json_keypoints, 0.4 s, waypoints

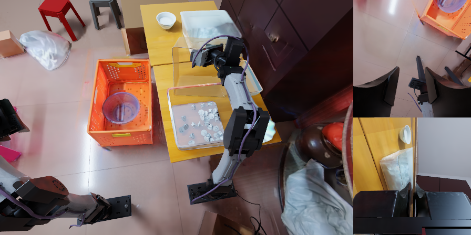R 597 -289 270, 88 38 -30, 34 -5 94, 6. L 269 431 280, 39 15 -91, 37 -93 1, 54. Camera 2 -6 844, 41 -14 -90, -16 -98 8
{"right": {"points": [491.6, -334.2, 306.0, 592.5, -288.3, 258.2, 601.3, -289.7, 282.5]}, "left": {"points": [222.2, 412.9, 389.4, 282.3, 396.5, 280.4, 255.1, 464.9, 280.0]}}

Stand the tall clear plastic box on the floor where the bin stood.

{"right": {"points": [498.3, -327.9, 325.2, 599.4, -282.6, 278.1, 606.5, -283.5, 296.8]}, "left": {"points": [223.7, 414.2, 388.3, 284.0, 397.8, 279.3, 256.4, 466.8, 279.1]}}
